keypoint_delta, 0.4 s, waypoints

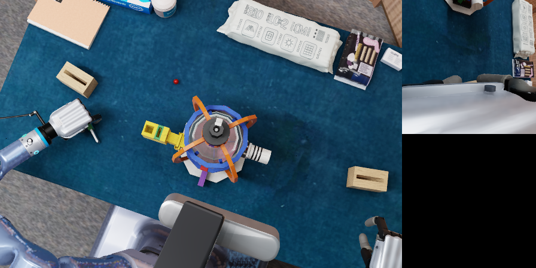R 373 1079 -40, -35 76 55, 29 -47 83, 20, tips -23 86 132, -28 124 131, -29 84 76, -47 87 73, -63 88 64. L -327 1341 253, 31 94 -12, 83 -21 52, 30, tips 33 82 134, 38 131 131, 36 85 76, 53 87 71, 71 91 66. Camera 1363, 0 99 17, 100 0 0

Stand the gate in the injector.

R500500500499502495502497505t500500500i500500500 L501505499495502495502500500t500500500
